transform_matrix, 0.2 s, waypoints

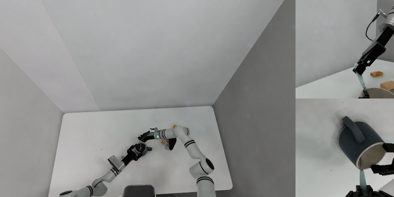R 413 26 129, 10 75 -66, -79 46 40, 12. L 345 37 96, 73 -66 -20, -67 -74 1, 54. Camera 52 -28 1303, 49 1 -87, 1 -100 0
right matrix: -0.601 -0.793 0.103 0.413 -0.481 0.461 0.745 0.026 -0.638 0.399 -0.659 0.129; gripper: 0.012
left matrix: 0.152 -0.670 0.726 0.345 -0.126 -0.742 -0.658 0.037 0.980 0.009 -0.197 0.096; gripper: 0.054

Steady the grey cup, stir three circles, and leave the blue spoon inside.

right matrix: -0.602 -0.792 0.102 0.413 -0.482 0.462 0.744 0.026 -0.637 0.399 -0.660 0.128; gripper: 0.000
left matrix: 0.163 -0.671 0.724 0.343 -0.139 -0.742 -0.656 0.039 0.977 0.007 -0.214 0.091
